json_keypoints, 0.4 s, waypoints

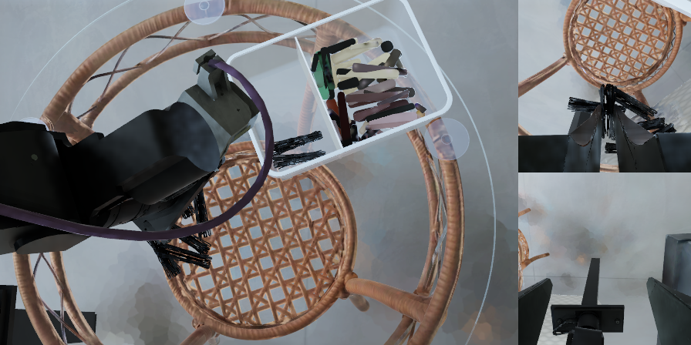R 275 -439 323, 50 0 -87, 2 -100 1, 87. L 139 112 29, 32 -31 -89, -70 -72 0, 10. Camera 13 -29 700, 21 9 -97, 2 -100 -9
{"right": {"points": [215.4, -438.7, 426.8, 274.5, -385.3, 322.3, 276.3, -492.3, 323.4]}, "left": {"points": [100.4, 149.8, 136.0, 128.8, 101.3, 28.9, 149.8, 122.9, 28.9]}}

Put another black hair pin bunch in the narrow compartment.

{"right": {"points": [215.4, -438.7, 426.9, 274.6, -385.3, 322.5, 276.3, -492.3, 323.6]}, "left": {"points": [126.5, 120.2, 200.5, 157.0, 59.1, 101.3, 173.2, 70.9, 101.0]}}
